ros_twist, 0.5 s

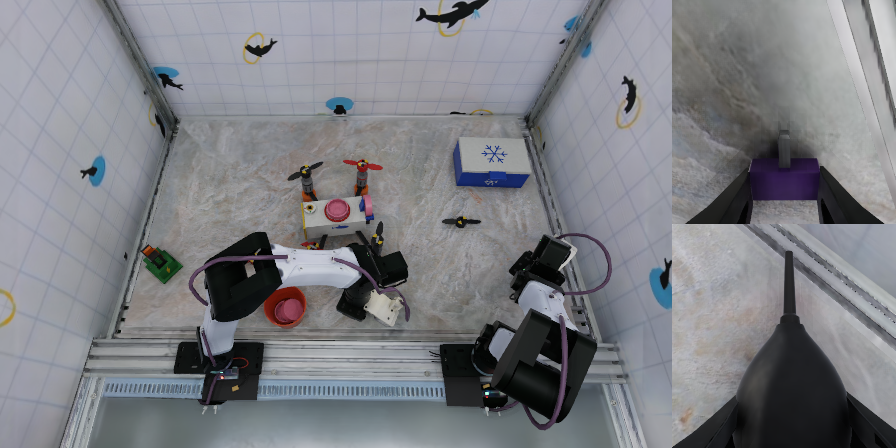R 213 -463 39, 48 -48 -74, -70 -71 1, 48. L 123 -15 14, 0 0 -100, -91 42 0, 33. Camera -172 14 950, 49 2 -87, 1 -100 -2

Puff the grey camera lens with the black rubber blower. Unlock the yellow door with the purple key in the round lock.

right_twist: {linear: {x: -0.006, y: 0.009, z: 0.035}, angular: {x: 0.06, y: 0.03, z: 0.02}}
right_gripper: {position: 0.005}
left_twist: {linear: {x: -0.006, y: 0.024, z: 0.096}, angular: {x: 0.00, y: -0.02, z: 0.03}}
left_gripper: {position: 0.000}
